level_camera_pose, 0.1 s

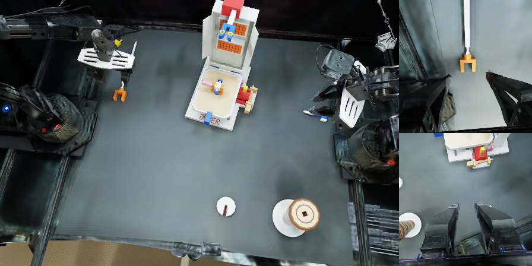R 285 590 314, -48 85 23, 42 -1 91, 25. L -254 732 463, -1 100 -2, 99 1 -14, 58. Camera 802, 1 93 38, 100 -1 0
R571648328452585523542499591025 L437683366499600498599501486058

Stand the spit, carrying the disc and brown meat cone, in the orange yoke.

R571648328452585523542499591026 L437688366499600498599501485059
